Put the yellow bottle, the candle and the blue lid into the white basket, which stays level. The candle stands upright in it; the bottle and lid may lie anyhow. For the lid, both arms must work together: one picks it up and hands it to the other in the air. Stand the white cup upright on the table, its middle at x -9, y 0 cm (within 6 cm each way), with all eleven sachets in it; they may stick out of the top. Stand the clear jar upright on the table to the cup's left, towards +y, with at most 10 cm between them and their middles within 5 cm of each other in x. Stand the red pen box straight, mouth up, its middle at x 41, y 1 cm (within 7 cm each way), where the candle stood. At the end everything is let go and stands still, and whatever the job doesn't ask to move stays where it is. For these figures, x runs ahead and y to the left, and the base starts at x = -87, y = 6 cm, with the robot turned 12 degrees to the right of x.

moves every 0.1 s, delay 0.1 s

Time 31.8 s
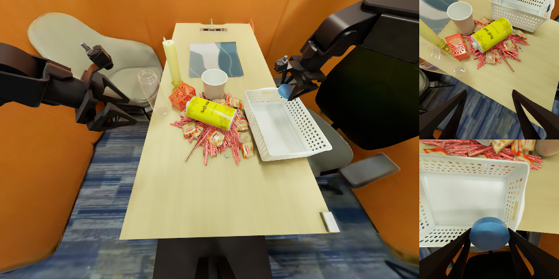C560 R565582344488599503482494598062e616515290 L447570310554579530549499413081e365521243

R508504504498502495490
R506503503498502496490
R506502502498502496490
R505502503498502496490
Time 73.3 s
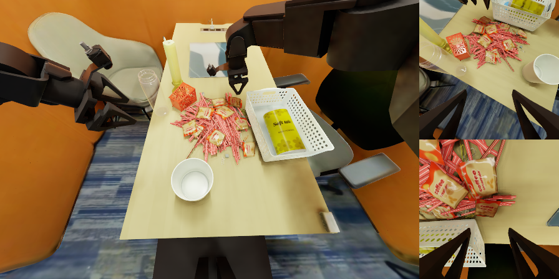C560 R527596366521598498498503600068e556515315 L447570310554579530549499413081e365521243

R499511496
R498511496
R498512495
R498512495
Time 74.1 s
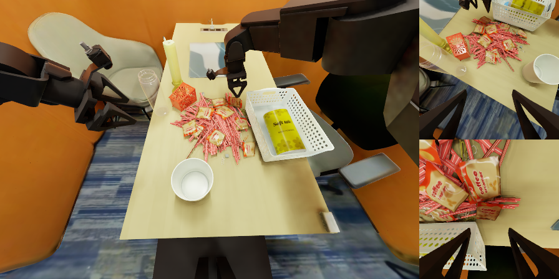C560 R527599365523597497497504600068e555517315 L447570310554579530549499413081e365521243

hold
hold
R498504499500505500496
R497507498500511500500
R495511496498513501500
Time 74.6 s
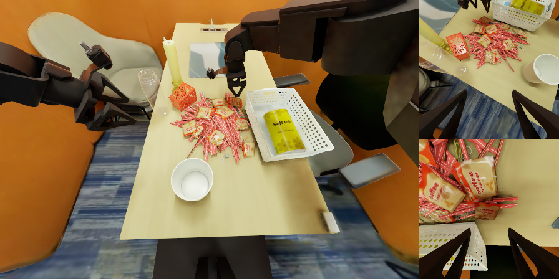C560 R526599366522597496503503600066e555518315 L447570310554579530549499413081e365521243

R495511495498513501500
R495510497499513500500
R495508497499513501500
R495508497500507501500
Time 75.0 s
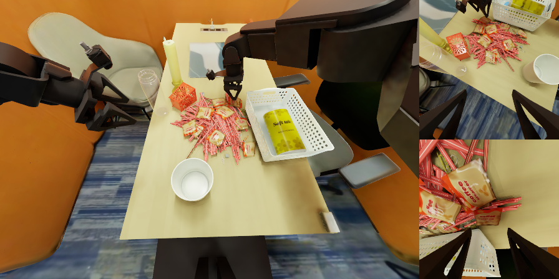C560 R525604365522597491525504597064e554521315 L447570310554579530549499413081e365521243

R497508497
R498507497
R498507497
R498507498
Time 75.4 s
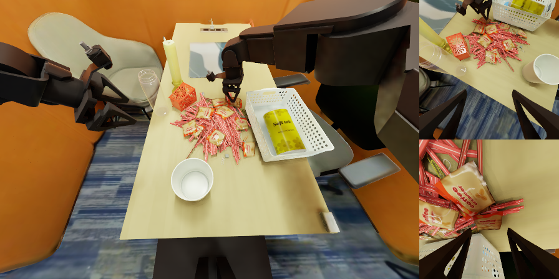C560 R525606365521597491527504596064e554522315 L447570310554579530549499413081e365521243

R498507498
R499506499
R500506499
R501506500
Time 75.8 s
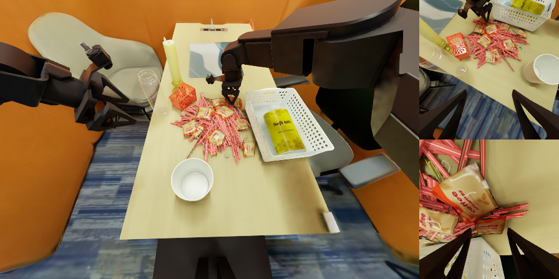C560 R525609364521597490526504596064e554524315 L447570310554579530549499413081e365521243

R500506499
R501505499
R501504499
R501504500
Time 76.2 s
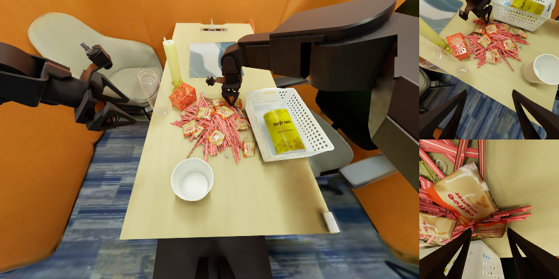C560 R525611364520597490526504596064e553525315 L447570310554579530549499413081e365521243

R501503500
R500502500
hold
hold
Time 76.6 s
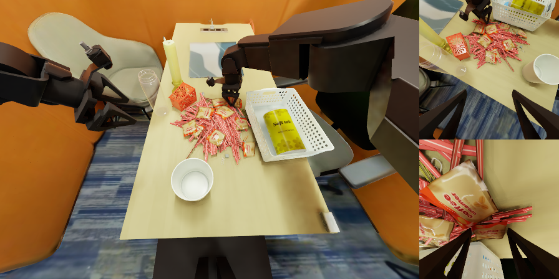C560 R525611364521597490526504596064e553526315 L447570310554579530549499413081e365521243

hold
hold
R500500499
R500499500
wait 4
R500499500500500500495
R500499500500500500495
R500499500500500500495
R500499500500500500495
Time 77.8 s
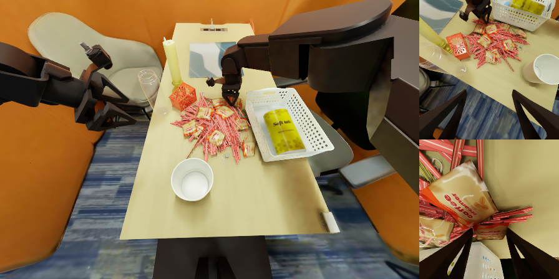C560 R525611364521597490526504596059e553526315 L447570310554579530549499413081e365521243

R500499500500500500495
R500499500500500500495
R500499500500500500495
R500499500500500500495
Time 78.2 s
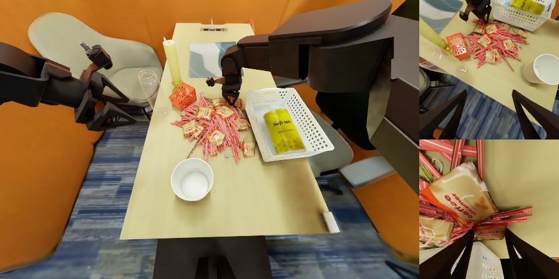C560 R525611364521597490526504596054e553526315 L447570310554579530549499413081e365521243

R500499501500500500495
R500499501500500500508
hold
hold
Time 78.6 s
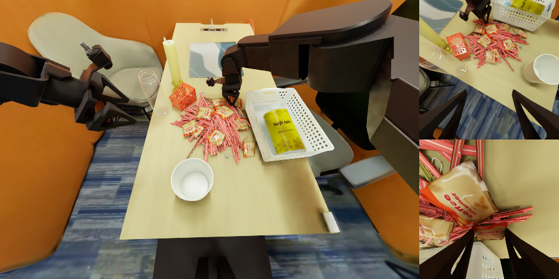C560 R525611364521597490526504596054e553526315 L447570310554579530549499413081e365521243

hold
R500497501
R500495501
R500492502
R499489503
